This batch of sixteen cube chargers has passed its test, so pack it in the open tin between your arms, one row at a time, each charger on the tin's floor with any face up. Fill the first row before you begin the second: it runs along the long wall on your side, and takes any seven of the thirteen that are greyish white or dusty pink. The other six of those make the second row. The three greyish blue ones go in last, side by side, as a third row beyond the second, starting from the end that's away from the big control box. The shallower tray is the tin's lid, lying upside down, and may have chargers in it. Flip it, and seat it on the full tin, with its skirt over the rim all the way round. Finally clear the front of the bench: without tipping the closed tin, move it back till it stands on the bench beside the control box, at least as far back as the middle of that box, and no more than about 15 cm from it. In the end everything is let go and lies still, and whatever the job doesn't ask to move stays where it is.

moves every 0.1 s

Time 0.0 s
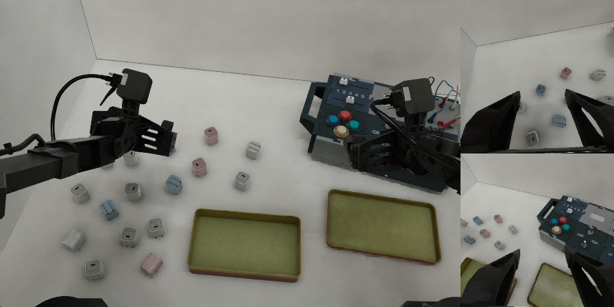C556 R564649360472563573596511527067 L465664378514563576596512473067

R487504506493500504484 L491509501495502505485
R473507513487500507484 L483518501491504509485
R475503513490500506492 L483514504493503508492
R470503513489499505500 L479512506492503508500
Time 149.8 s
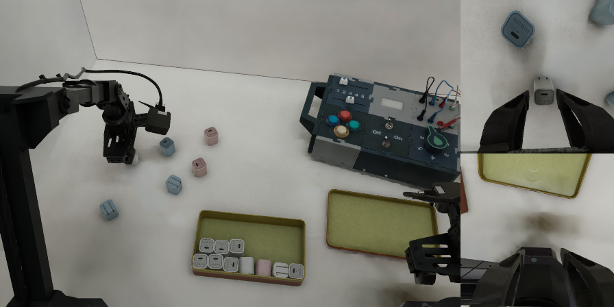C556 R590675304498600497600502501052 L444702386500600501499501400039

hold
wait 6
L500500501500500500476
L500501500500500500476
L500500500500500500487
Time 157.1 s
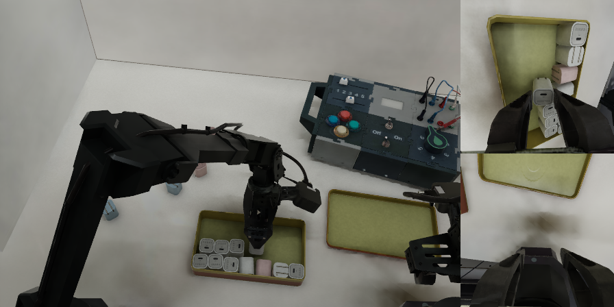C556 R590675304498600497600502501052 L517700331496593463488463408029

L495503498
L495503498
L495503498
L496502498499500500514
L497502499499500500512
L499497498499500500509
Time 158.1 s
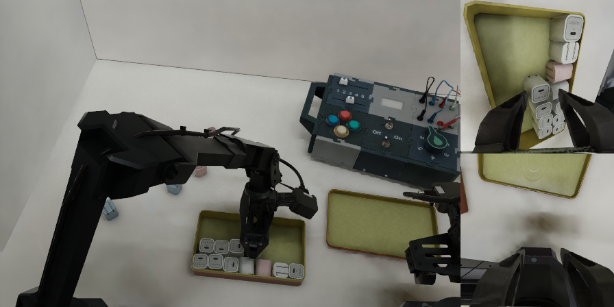C556 R590675304498600497600502501052 L515700328495592461489460409047

L502493489501501499507
L501494495
L501494500
L502493502501500498508
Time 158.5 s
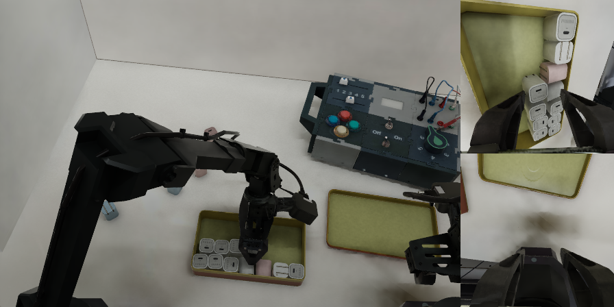C556 R590675304498600497600502501052 L514700326494592460489460409054

L502493503501500498508
L502477503501500499505
L503461504
L498466514505495499500
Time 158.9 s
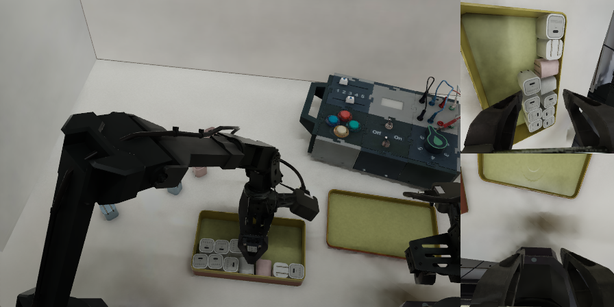C556 R590675304498600497600502501052 L514694325494592460489460409060

L494481525509490499500
L487492536510488500492
L481496540510488500491
L483497534508490500495
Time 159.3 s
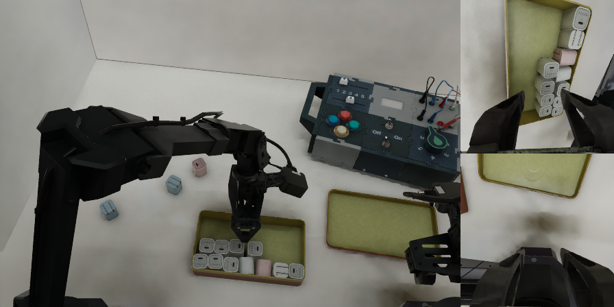C556 R590675304498600497600502501052 L509692336498595468501469405053

L484495535508490500500
L483495537509489501500
L485494534508490500500
L486493538509490500500
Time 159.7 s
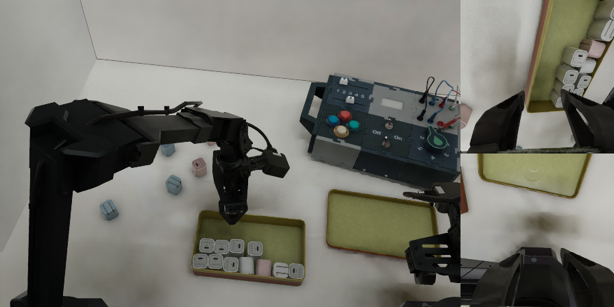C556 R590675304498600497600502501052 L502693345499597475513475404053

L485492541510490500500
L487492538509491500500
L486493539509490500500
L485495541509489500500
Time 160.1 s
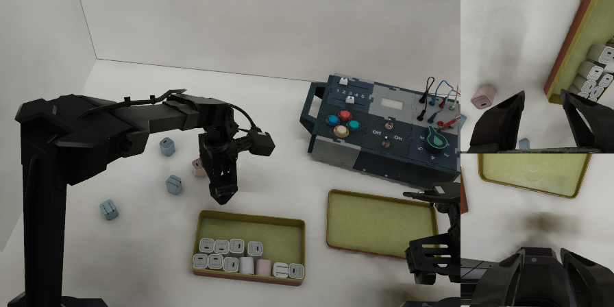C556 R590675304498600497600502501052 L497692357500599483524484404053

L486496537508491500500
L486499535508491500500
L487501533507492501500
L488502530507492501500
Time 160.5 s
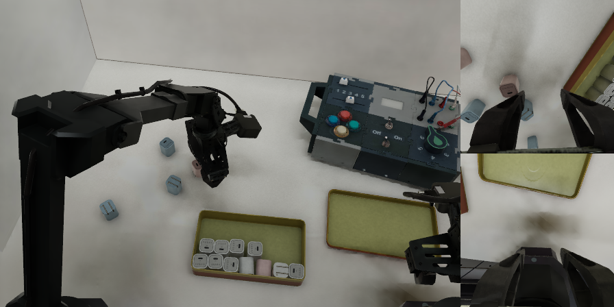C556 R590675304498600497600502501052 L492693366500600490534491406053

L490501526506493500500
L494499521505495500500
L495499518504495500500
L496498517505495500500
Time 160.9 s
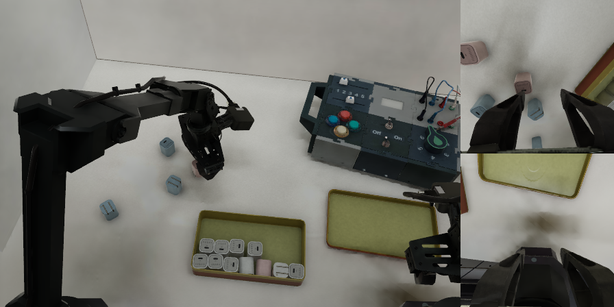C556 R590675304498600497600502501052 L489694371500600494539495408053

L496498516505495500500
L496498516505495500500
L496498515505495500500
L496497516505496500500
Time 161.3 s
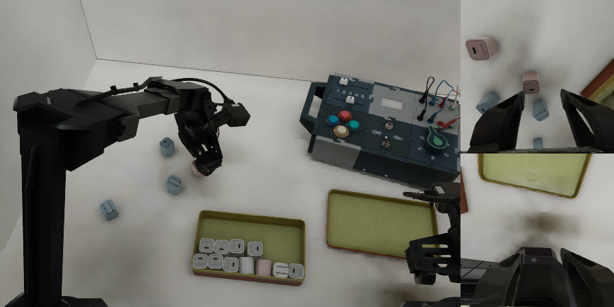C556 R590675304498600497600502501052 L487695374499600498543498410053

L497497515504496500500
L498497512503497500500
L499497510503498500500
L500496508503498500500
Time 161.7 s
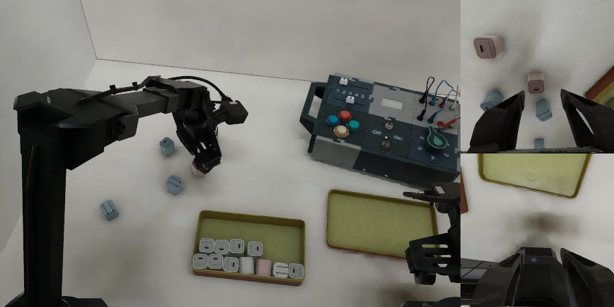C556 R590675304498600497600502501052 L487695375499600499545500411053

L501496508503498500500
L501496507
L501496507
L501497506
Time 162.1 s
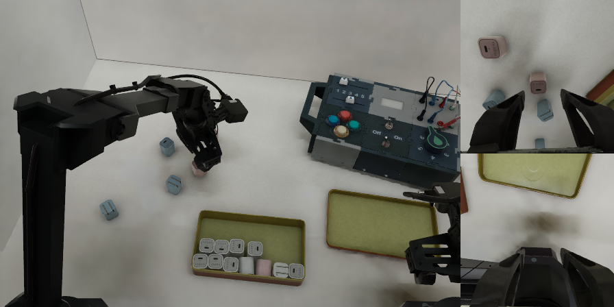C556 R590675304498600497600502501052 L487695376499600500546501411053

L501498504
L500498502
hold
hold
L497505502500499499500
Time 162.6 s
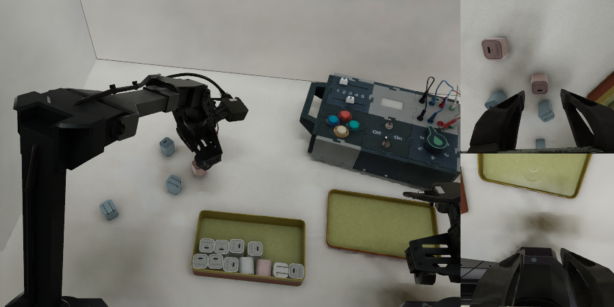C556 R590675304498600497600502501052 L487694377499600501547502412053

L493510503500497499500
L494517501
L498522498
L500520496498500501492
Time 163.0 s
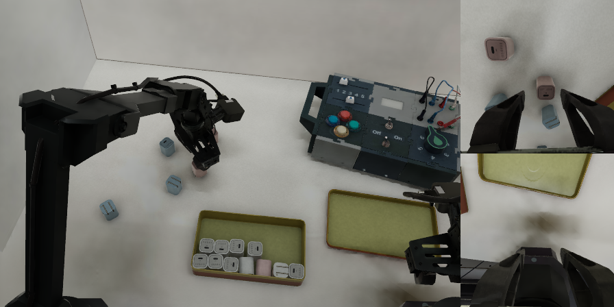C556 R590675304498600497600502501052 L486699379500600502549502413051

L500516494498500501492
L501510495499501501493
L501505496
L501504496
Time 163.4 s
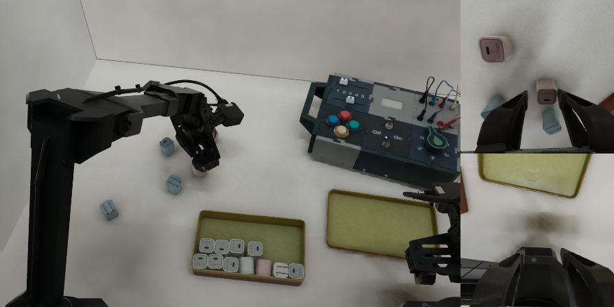C556 R590675304498600497600502501052 L485701379499600502549502413043

L500503495
L500504495
L500503495
L500503495
L501502496
L501502497
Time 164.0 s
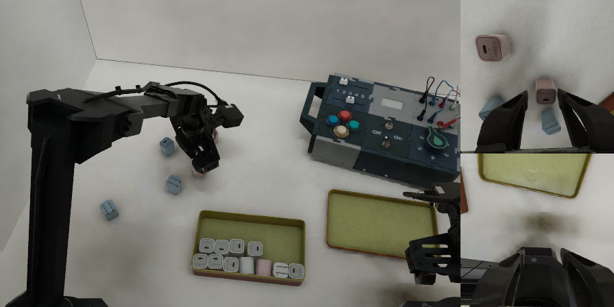C556 R590675304498600497600502501052 L485702378499600502549502413043

L501501498
hold
L501500499500500500495
L500500500500500500495
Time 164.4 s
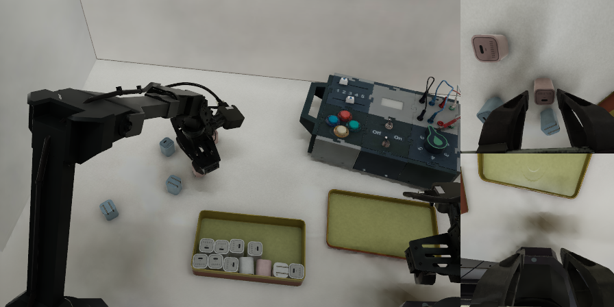C556 R590675304498600497600502501052 L485702378499600501549502413040

hold
hold
hold
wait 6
L500500500500500500477
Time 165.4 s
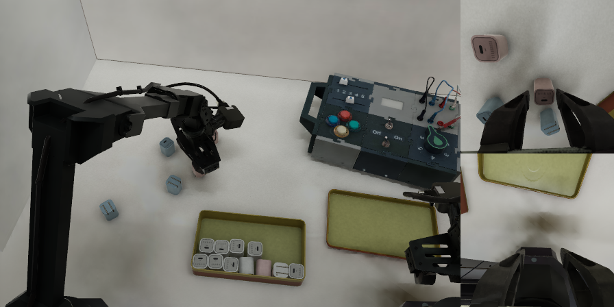C556 R590675304498600497600502501052 L485702378499600501549502413034

L500500500500500500477
L500500500500500500487
L500500501500499500487
L500500500500500500487
L500500500
L500499500
L500487500
L500474501
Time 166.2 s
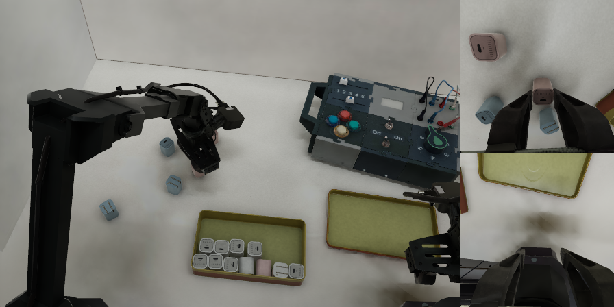C556 R590675304498600497600502501052 L485701377498600500549501413029

L504464498498504499490
L508457497496509497490
L517464489495511496490
L523472480495512496490
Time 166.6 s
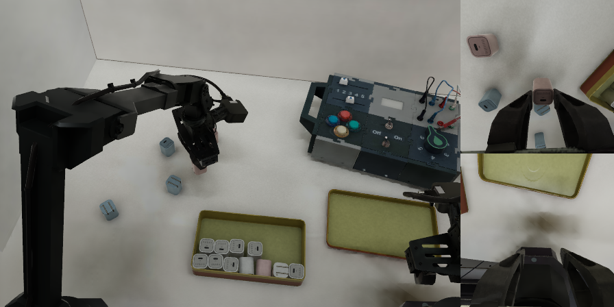C556 R590675304498600497600502501052 L487692373499600492540493409029

L529480473495512497490
L531485470495511497490
L525490473495509498490
L523491473496508497490
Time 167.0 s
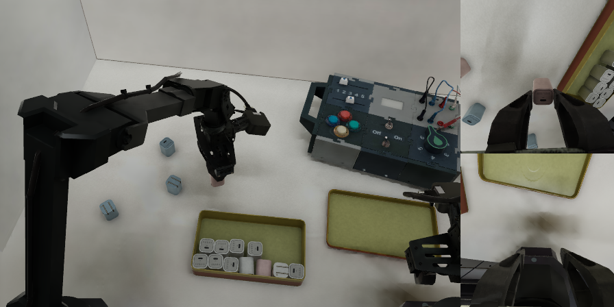C556 R590675304498600497600502501052 L497689364500599485528486405029

L523492471495509497490
L521491473496508498490
L523492471495509498490
L525492469495510497490
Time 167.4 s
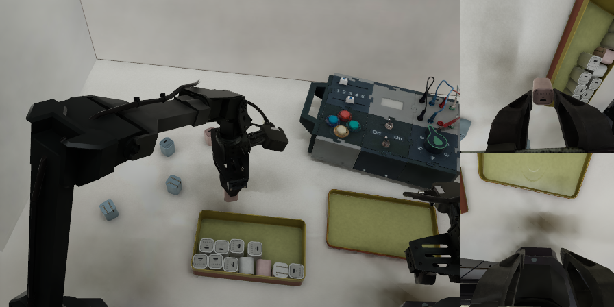C556 R590675304498600497600502501052 L505689354500598479518479404029

L522493472495509498490
L523494471495508498490
L524495470495509498490
L522495474495508498490
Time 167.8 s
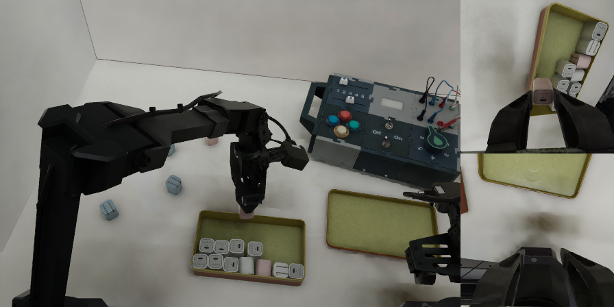C556 R590675304498600497600502501052 L512688344499596473508473404029

L521497474495508498490
L519499477495508498490
L518501480496507498490
L516500483496506498490
